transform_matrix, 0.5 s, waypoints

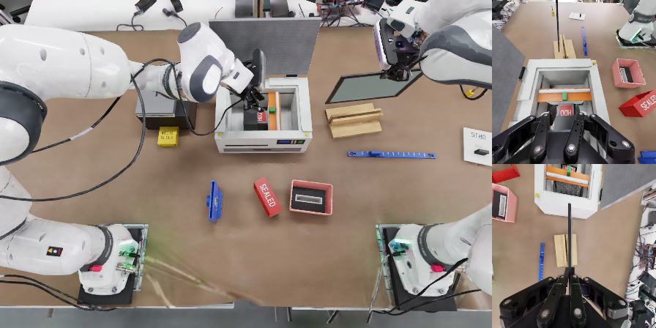R 484 -371 304, 15 -2 -99, 99 8 15, 6. L 460 1 185, -2 -52 -86, -100 3 0, 41. Camera -14 35 938, 32 2 -95, 0 -100 -2
right matrix: -0.077 0.986 0.150 0.484 0.997 0.081 -0.018 -0.371 -0.030 0.148 -0.988 0.304; gripper: 0.006
left matrix: -0.028 -0.999 -0.016 0.460 -0.855 0.033 -0.517 0.001 0.517 -0.001 -0.856 0.185; gripper: 0.041

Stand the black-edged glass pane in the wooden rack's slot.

right matrix: -0.117 0.993 0.029 0.482 0.993 0.117 0.008 -0.380 0.005 0.029 -1.000 0.273; gripper: 0.000
left matrix: -0.015 -1.000 -0.012 0.467 -0.846 0.019 -0.533 -0.010 0.533 0.002 -0.846 0.181; gripper: 0.040
